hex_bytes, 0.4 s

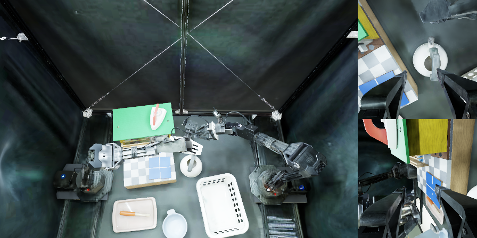R 82 1023 420, -94 34 5, 34 94 1, 41. L 39 1015 347, 12 94 31, 95 -2 -32, 43. Camera 1244, 0 90 44, 100 0 0

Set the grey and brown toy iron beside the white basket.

8BD7B797D9EF82685F54F9A25E171681A7AD7A544E
